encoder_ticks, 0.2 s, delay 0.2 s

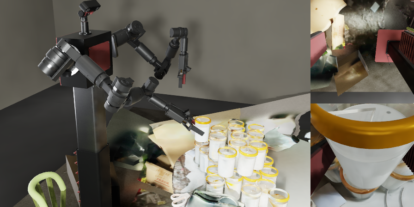R joints -36 68 30 -93 4 69 79, 631 -60 190, 81 22 -54, 26 -97 -1, 75. L joints 51 72 -97 -112 -48 142 -51, 369 463 252, -2 -2 -100, 4 -100 2, 86. Camera 981 -1740 959, -32 88 -34, 94 34 0
1637,2821,2394,985,2091,2837,2947,75,2629,2871,948,769,1502,3666,1472,86

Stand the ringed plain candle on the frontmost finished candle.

1635,2824,2392,993,2079,2823,2950,60,2629,2871,948,769,1502,3666,1472,86
